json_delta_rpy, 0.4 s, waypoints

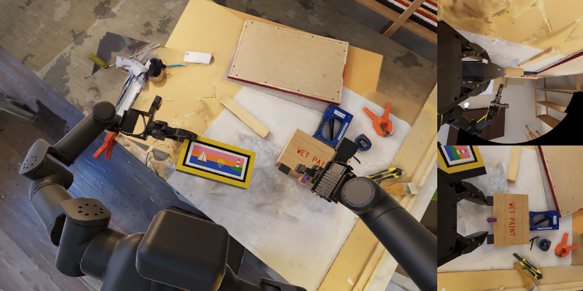R 398 -302 146, 25 -5 -97, -22 -98 -1, 78. L 389 139 107, 14 -97 -18, 2 -18 98, 56. Camera 158 -38 957, 27 9 -96, 36 -93 1

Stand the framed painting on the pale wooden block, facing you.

{"right": {"position": {"x": 0.0, "y": 0.2, "z": 0.1}, "grip": 0.73}, "left": {"position": {"x": 4.2, "y": -4.6, "z": 13.1}, "rotation": {"roll": -1.8, "pitch": -2.4, "yaw": 0.7}, "grip": 0.14}}
